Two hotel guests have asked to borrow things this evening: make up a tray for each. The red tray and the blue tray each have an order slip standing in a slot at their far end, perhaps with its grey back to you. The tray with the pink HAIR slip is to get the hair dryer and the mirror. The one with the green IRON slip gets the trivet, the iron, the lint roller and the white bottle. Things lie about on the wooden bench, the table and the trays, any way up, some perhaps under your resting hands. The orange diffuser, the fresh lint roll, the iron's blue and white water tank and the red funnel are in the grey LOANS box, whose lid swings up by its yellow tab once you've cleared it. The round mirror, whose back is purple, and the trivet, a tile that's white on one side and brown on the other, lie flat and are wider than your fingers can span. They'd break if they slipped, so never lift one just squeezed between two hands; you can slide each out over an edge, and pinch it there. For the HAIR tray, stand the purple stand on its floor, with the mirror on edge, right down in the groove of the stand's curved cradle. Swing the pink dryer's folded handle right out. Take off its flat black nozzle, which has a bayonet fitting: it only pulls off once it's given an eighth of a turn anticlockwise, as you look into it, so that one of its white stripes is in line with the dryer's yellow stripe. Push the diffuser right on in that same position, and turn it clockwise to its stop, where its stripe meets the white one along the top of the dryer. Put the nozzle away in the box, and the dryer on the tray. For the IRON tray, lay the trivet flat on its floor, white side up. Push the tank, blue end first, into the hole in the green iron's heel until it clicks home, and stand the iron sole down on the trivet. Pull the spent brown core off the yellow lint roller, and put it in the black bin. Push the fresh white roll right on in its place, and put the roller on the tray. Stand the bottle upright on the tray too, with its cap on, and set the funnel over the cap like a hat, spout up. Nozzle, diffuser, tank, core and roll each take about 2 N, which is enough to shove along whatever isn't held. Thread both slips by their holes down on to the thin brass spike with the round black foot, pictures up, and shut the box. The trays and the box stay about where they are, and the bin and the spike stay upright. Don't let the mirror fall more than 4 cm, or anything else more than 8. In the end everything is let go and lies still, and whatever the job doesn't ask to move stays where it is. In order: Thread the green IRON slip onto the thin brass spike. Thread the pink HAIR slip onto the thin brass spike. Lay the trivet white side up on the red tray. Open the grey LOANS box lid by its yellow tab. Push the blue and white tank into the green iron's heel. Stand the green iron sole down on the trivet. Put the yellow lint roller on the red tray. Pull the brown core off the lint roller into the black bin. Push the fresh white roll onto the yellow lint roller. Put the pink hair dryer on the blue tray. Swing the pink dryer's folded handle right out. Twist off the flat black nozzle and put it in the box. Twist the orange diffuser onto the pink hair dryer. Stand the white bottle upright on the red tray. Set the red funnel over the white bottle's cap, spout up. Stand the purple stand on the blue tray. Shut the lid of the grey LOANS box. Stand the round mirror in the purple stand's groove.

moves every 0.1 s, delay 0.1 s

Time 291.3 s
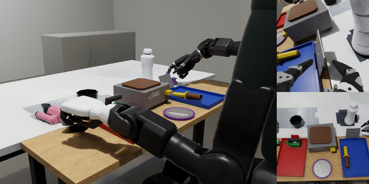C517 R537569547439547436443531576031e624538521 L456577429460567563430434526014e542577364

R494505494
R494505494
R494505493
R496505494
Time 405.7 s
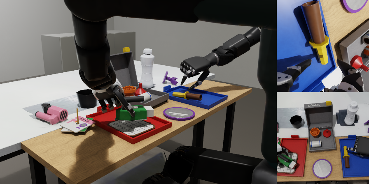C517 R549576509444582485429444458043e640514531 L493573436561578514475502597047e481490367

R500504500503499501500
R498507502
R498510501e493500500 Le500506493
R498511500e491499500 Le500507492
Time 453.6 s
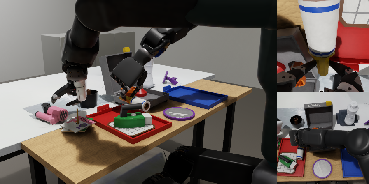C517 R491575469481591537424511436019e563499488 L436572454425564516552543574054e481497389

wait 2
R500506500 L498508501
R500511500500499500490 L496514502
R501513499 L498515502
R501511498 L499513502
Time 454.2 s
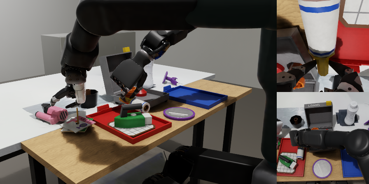C517 R490577469481591538424510436019e563500487 L435575455425564516552543574054e481499390

R500509498 L497510502
R500508499 L497509501
R501506499 L498507501
R501506499 L498507501
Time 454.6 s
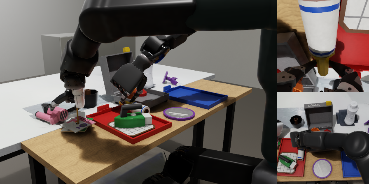C517 R490580469481591537424511436019e563503487 L434579455425564515552544573054e482503392

R500506499 L497507501
R500506499 L498507501
R500504498 L499504501
R500502498
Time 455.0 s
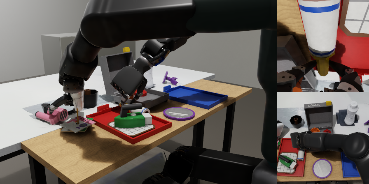C517 R490582469481591537424511436019e563504486 L432582455425564515552544573054e482505393

hold
hold
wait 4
R501500500500499500519 L500500500500500500460
R501500500500499500519 L500500500500500500460
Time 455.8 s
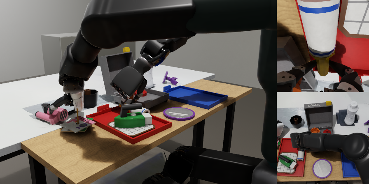C517 R490582469481591537424510435019e563504486 L432582455425564515552544573048e482506393

R500500501500500500510 L500500500500500500465
L500500500500500500465
L501500500500500500465
hold
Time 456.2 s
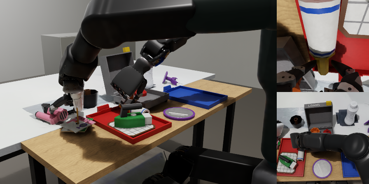C517 R490582469481591537425510435026e563504486 L432582455425564515552544573041e482505393

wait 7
R503487494500500500510 L500487500
R506474489500500500510 L500473500
R511466487501498500506 L506470504500497498490
R515463489503497501500 L508470506499493497490
R518466490504497501500 L514475509499493496490
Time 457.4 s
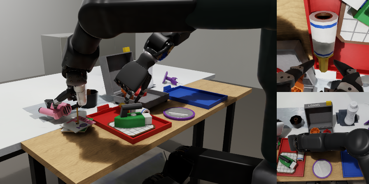C517 R495576463482591537427512433033e564498488 L436577456427567512552543574041e482499392

R522469491505495502500 L518479512499493495490
R525471492505492504500 L518482512498492494490
R527472492505491504500 L520484512497492494490
R516480498504495503500 L512487510499495497490
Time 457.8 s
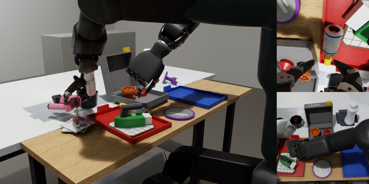C517 R505566458476589540433515427033e566488492 L444571458433574501547541578041e482492393

R517481500503495506500 L516488513499495496490e506483515
R524479499504493511500e516493522 L522489512497491493490e508480520
R527481498503493509500e516499523 L521486514497494495490
R526484499499496511500 L525484517497493494490
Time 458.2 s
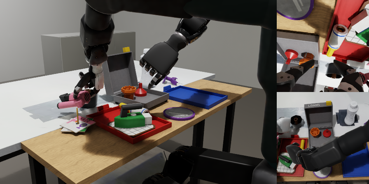C517 R513558456462582542439513421033e570483497 L452569461441581491542539582041e484487398

R526487503499498514500 L529485515496490492490
R523493504499499509500e515517521 L522487515498494495490e510482520
R520496504498501510500e518541526 L523487516498494495490e512481522
R519496505496503514500 L526486514496491493490
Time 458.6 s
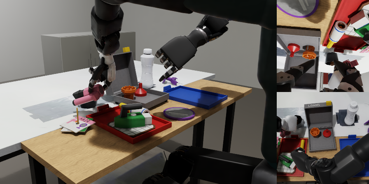C517 R520552457445573541442502419033e576487505 L463566465453586480536539585041e487482405

R521505503495503507500 L520487513498493495490
R519508504494504506500 L522487515498494495490
R514500505495505513500e520554511 L527488514496490492490e513488520
R515505504495505508500e519550508 L522489514498493495490e512489518
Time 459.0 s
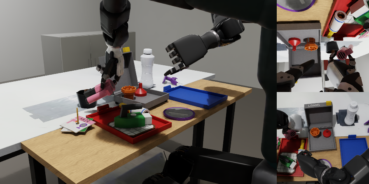C517 R524549458433562541441488420033e582503512 L473563468467590470528540587041e490479411

R517511503494506506500 L521487515498494496490
R513504504495508511500 L526487514496490492490
R512506502495506507500e539585490 L519489512497493495490
R514514503493508505500e546592478 L523488515498494495490
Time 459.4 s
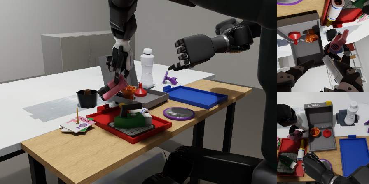C517 R528546460425550544439476424033e590524512 L483559472481591462522542588041e494476417

R514514504492510508500 L528488514497490492490
R513515499492507505500 L521490513498493494490
R511512500493507506500e528543477 L521489514499493495490
R508504504494509510500e532546471 L526489514497489492490e505506510
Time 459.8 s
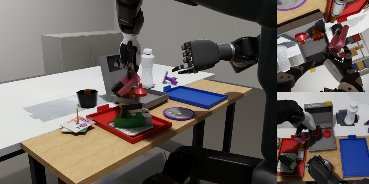C517 R531548462425543549435463433033e604548506 L494556476496590456516544588041e498475422

R509511501494508505500 L521490513498492494490e503507507
R507513502494508505500 L524492515499492493490
R505508506495510509500 L529493512496489491490
R504509505496508506500e529531468 L522494511497493494490
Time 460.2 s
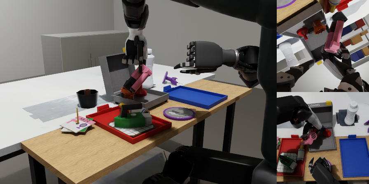C517 R533548465425534557434451443033e613560497 L504552480512587453509547588041e500477425

R501514507495508505500e531531465 L522493512498493494490e504508508
R500516513494511507500 L523492511497491493490e503509507
R499518512495510505500 L524493512498492492490
R499512507497505502500 L514498507499495495490
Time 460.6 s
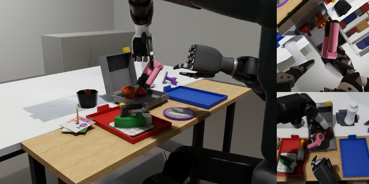C517 R533550468428528564434442452033e622569487 L513549484526583451504550587041e502479428

R500506502e510509485 L510498505499496497490
Re508508486 L511496505499495496490
R501503501 L512496506499496496490
L509496505499496497490
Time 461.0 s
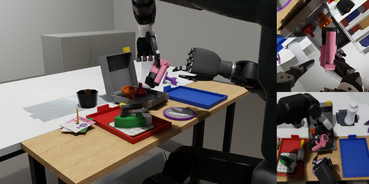C517 R533552469430528565434440455033e625572483 L518548486534581451502551586041e503480430

L507497505499497498490
L506497504499497498490
L507497504499497498490
Re502503494 L507497504499497498490
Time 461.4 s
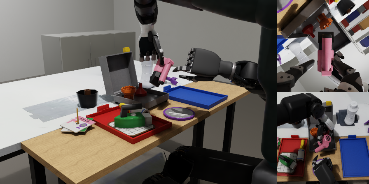C517 R533552469430528565434440455033e626572483 L521548487538579451500553585041e504480431

Re502503494 L506498504500498498490
R501502499 L503498503
L501499502
hold
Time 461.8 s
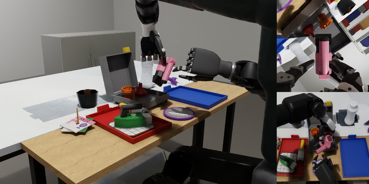C517 R533553470430529565434439456033e626573482 L523547488540578451499553585041e505480432

hold
L500499502
L500499502
hold
hold
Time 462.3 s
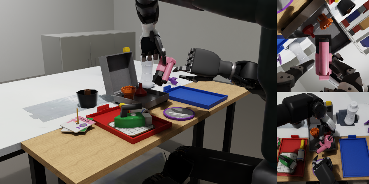C517 R533553470430529565434440456033e626573481 L523547488541578452499553585041e505480432

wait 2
R492501506499501499500
R487502511
R486502511499501499500
R488501509
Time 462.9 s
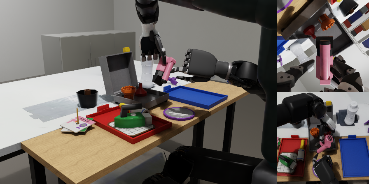C517 R530554472431531566432441457033e625573482 L523547488541578452499553585041e505480432

R489501508
R491502507
R493501506
R494501506
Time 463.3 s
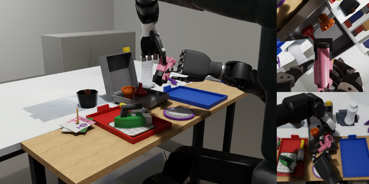C517 R527555475432531566432440457033e623572483 L523547488541578452499553585041e505480432

R494501506
R494502506
R495501505e500501497
R497500504e501502497
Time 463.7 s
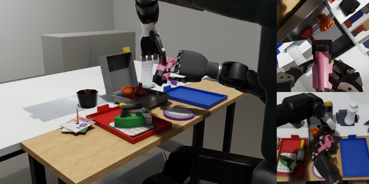C517 R524555476431530566433440457033e622571484 L523547488541578452499553585041e505480432

R500502502
R500503499
R500503499
hold
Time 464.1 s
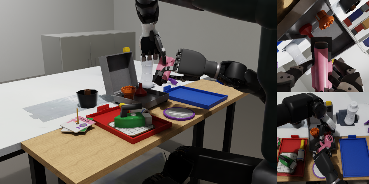C517 R524554478431530567433440457033e622571484 L523547488541578452499553585041e505480432

hold
hold
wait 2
R500500500500500500463
R500500500500500500463
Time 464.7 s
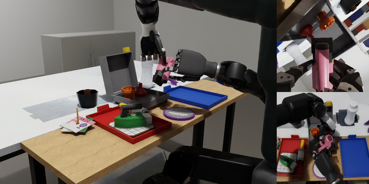C517 R524555478432530566432440458027e622571483 L523547488541578452499553585041e505480432

R500499500500500500485
R500499500500500500486
R500499500500500500486
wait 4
R501502500497497498490 L500501503503502502490
R502504501494494496490 L500503506506505504490
R504504503494494495490 L501502509508506504490
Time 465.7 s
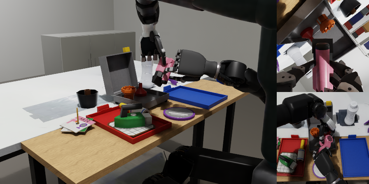C517 R524556477431535563432439459020e623571484 L523548488538579452500552586041e505480432

R505503504494494495490 L501501510508506504490
R504502504494493496490 L501500510508506504490
R504501504494493496490 L502500510509507504490
R505501505495493496490 L502499510509507504490
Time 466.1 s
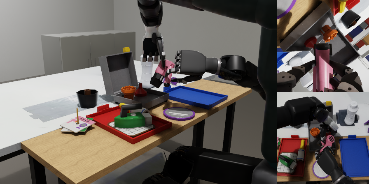C517 R526559478428547552431440459020e625569490 L523550491529586457504543590041e505480432

R504501505495494496490 L502499510509506504490
R504501505495494496490 L501499510509506505490
R504501505494493496490 L501499509508507505490
R504500506494493496490 L502499510508507504490
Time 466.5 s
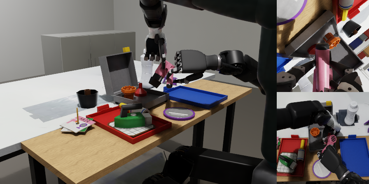C517 R527560478428557539431440460020e627565496 L524552494520591464510534593041e505480432

R505500506495493496490 L502499510509506504490
R505500506495493496490 L502500509509506504490
R504501506495493496490 L502500509509506504490
R503500507495493496490 L502499509509506505490
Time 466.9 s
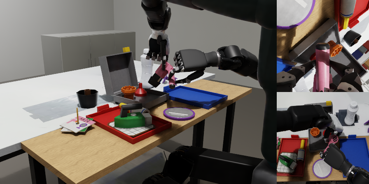C517 R529562479429565525431440460020e630560503 L525553497511596473517525595041e505480432

R503500507495494496490 L502500509508506504490
R502499506498497498490 L501498507505504502490e497504498
R502499506497496498490 L501499506506504503490e497504498
R503501504494494496490 L502501506507505503490
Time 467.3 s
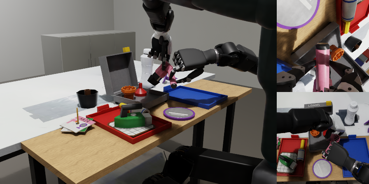C517 R530562481430570515431440459020e632556508 L525553499504598480523518596041e504480431

R502501504497496497490 L501500506506503502490
R502500506498496498490 L501500506506503502490
R503500505495494496490 L500501507507505504490
R502500506497496497490 L501500506505504502490
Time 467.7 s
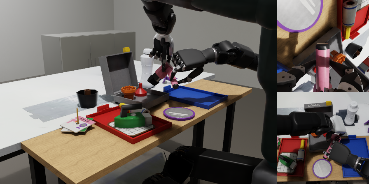C517 R531563482434575504431441459020e633553511 L526555501499599487528513595041e504481431

R500498504 L499498504503501501490
R499498501 L497499502
R499497500e500495504 L498499502
R499497501e500495504 L498499502
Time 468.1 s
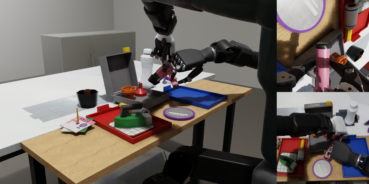C517 R532563482435576501430441458020e633551513 L526555502498599490530511595041e504481431

R500498500 L498499502
R500498500 L498499501
R499498500 L498499501
L498500501
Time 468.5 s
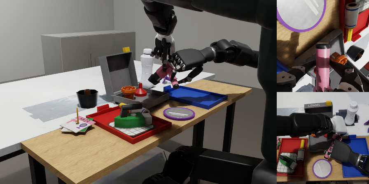C517 R532563483435576502430442458020e633550514 L526554502498600490530510595041e504481431

L498500501
hold
R499500500500500501529
R498501501500500501529
R498501501500500500516
R499504504501501499505e500497503 L502501498
R500504503 L502501498
